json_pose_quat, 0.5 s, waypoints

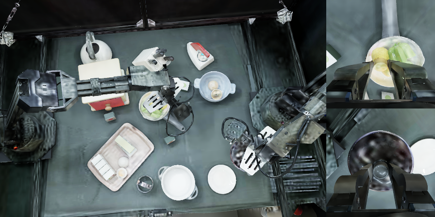R -146 -314 100, 1 -3 -100, -72 69 -3, 25. L 77 -38 49, -1 2 -100, -59 81 2, 24. Camera -191 -25 909, 27 -2 -96, -9 -100 -1
{"right": {"position": [-0.146, -0.314, 0.100], "rotation": [0.001, -0.394, 0.919, -0.016], "gripper": 0.025}, "left": {"position": [0.077, -0.038, 0.049], "rotation": [0.001, 0.311, -0.950, -0.012], "gripper": 0.024}}

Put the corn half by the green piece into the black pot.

{"right": {"position": [-0.146, -0.314, 0.101], "gripper": 0.000}, "left": {"position": [0.075, -0.039, 0.104], "rotation": [0.002, 0.310, -0.951, -0.007], "gripper": 0.000}}
